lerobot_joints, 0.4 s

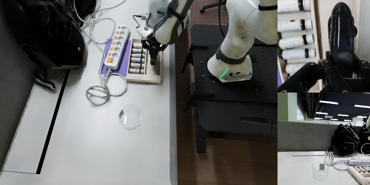R joints 33 8 -37 -162 26 167 -114, 355 -66 81, 0 0 -100, -100 9 0, 37. Camera 383 585 875, 4 -45 -89, -100 -7 -1
{"j1.pos": 33.2, "j2.pos": 7.6, "j3.pos": -37.3, "j4.pos": -161.5, "j5.pos": 25.7, "j6.pos": 166.6, "j7.pos": -114.3, "grip.pos": 42}

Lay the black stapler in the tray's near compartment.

{"j1.pos": 32.9, "j2.pos": 8.1, "j3.pos": -37.0, "j4.pos": -161.2, "j5.pos": 26.2, "j6.pos": 166.8, "j7.pos": -114.7, "grip.pos": 0}
